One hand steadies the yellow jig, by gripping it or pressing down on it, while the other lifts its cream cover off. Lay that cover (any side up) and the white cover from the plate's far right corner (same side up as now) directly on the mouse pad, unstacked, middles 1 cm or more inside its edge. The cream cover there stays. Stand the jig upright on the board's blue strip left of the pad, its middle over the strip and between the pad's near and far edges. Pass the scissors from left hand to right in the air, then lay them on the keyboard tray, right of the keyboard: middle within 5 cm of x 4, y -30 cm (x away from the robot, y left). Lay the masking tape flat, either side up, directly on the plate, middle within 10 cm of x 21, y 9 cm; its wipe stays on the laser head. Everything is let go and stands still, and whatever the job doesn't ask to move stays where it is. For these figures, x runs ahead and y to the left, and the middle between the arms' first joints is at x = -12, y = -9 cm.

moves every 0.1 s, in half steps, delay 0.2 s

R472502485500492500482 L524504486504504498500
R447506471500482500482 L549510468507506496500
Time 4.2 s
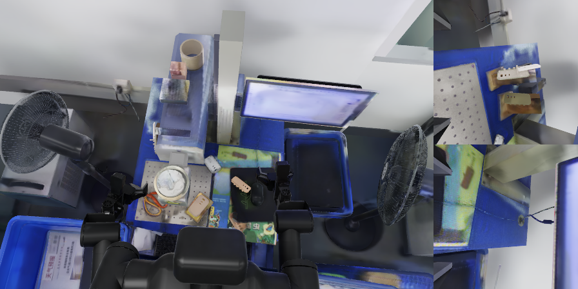C569 R563811351494557582600500507107e565776223 L423813339527559576594500466107e418768213

R455508473500484500486e536490477 L543514469503504496500
R457508472499486498472e542488481 L543514469503506496493e478474473
R445508467499482498476 L552508469507508496493e469468469
R435510464498480501483 L559520457505510497495
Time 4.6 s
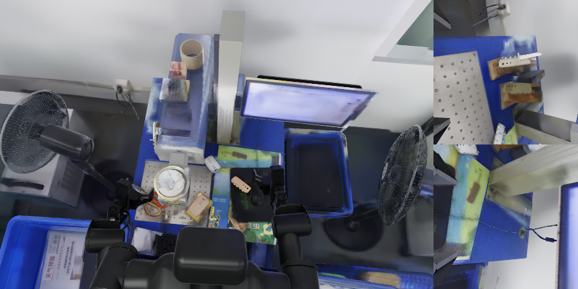C569 R555812347486557581599500516086e569775219 L430814334531556577593500463106e420766208

R436510463500480500475 L562520458506508495495
R436510463500478500478e532486484 L562520458506508495500e487476475
R435514461498478501486e533488490 L560518459504508496500e478476482
R439514464499480498481 L561518456505510497495
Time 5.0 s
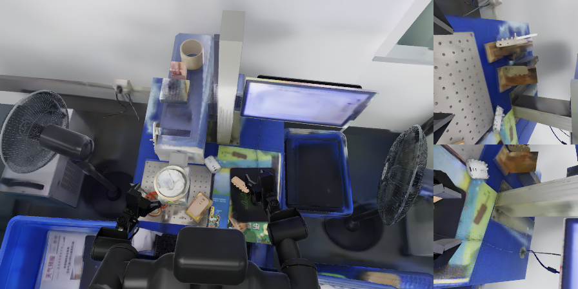C569 R544813341477557579596500528059e573773216 L440816329536550579591500458100e418762203

R434514462500478500483 L563518457507508496495
R436514463500478500488 L560520459504506496500e491488491
R441518463499480498485 L560518459504508496495e483490497
R437520460500480500488 L562516458506510495500
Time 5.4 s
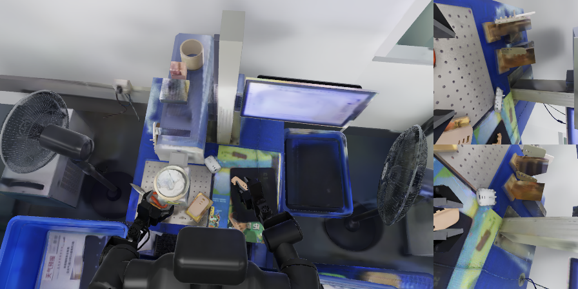C569 R529815333464557574590500544030e578771214 L453819320542544580588500453093e416758200

R438520462498480501492 L561516460506508495500
R438524462497480499490 L562514468503508496493
R441520467500480500491 L564512476501510497493e491506513
R449516470500484500495 L558506486504508498495e485508519
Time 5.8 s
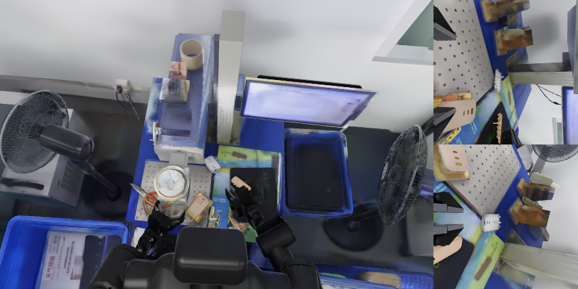C569 R519818327455557569584500554017e579770214 L464821314547539579586500449089e415757199

R464514478500488500500 L544504489502508499500
R470510484500490500493 L537504493500506500494
R478510487499492498493 L529504496500506500494
R478506488500492500500 L526502498
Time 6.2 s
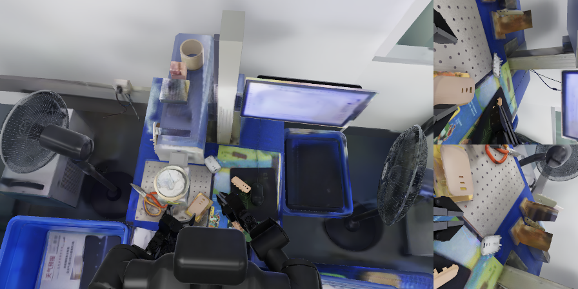C569 R508822321447557563577500564004e580771215 L475823310552538577583500444082e415759201

R484506490500494500500 L521502498500504500500e491506513
R487506493500496500500 L517500498e487504513
R487506493500496500500 L515502499
R487506493500496500500 L515502499500502500500
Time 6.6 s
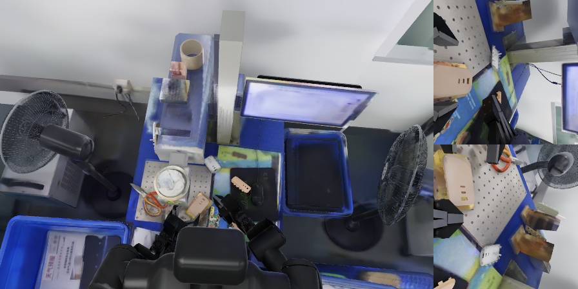C569 R504823318444557560574500568000e580771216 L480823309554537575581500441077e415760202

R487504493500496500500 L513500500500504500500
R488504495500496500500 L513500500
R494502496 L511500499
L506500499
